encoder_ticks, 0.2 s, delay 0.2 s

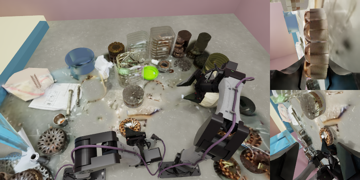R joints -31 91 86 -70 -46 18, 314 -267 235, 51 53 -67, -46 -49 -74, 75. L joints -82 108 43 -16 -68 7, 194 13 40, 93 8 -37, -36 -7 -93, 28. Camera -85 -5 837, 57 -3 -82, -6 -100 0
1694,3087,3025,1246,1523,2254,75,1120,3277,2533,1868,1273,2132,28

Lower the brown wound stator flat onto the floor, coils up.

1694,3087,3025,1246,1523,2254,75,1115,3273,2533,1871,1256,2135,0
